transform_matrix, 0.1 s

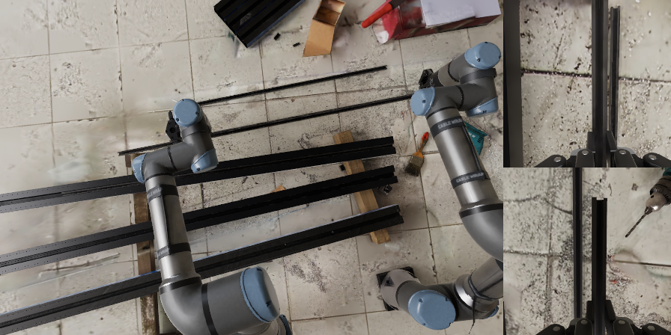R 711 -551 126, 0 0 -100, -100 3 0, 14. L 733 264 135, -1 0 -100, 100 -3 -1, 14. Camera 487 147 1198, 9 -2 -100, -23 -97 0
right matrix: -0.027 -1.000 -0.003 0.711 -1.000 0.027 0.005 -0.551 -0.005 0.003 -1.000 0.126; gripper: 0.014
left matrix: 0.025 1.000 -0.005 0.733 1.000 -0.025 -0.004 0.264 -0.004 -0.005 -1.000 0.135; gripper: 0.014

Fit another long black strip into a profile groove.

right matrix: -0.028 -1.000 0.001 0.698 -1.000 0.028 0.004 -0.538 -0.004 -0.001 -1.000 0.135; gripper: 0.000
left matrix: 0.023 1.000 -0.007 0.719 1.000 -0.023 -0.001 0.278 -0.002 -0.007 -1.000 0.141; gripper: 0.000
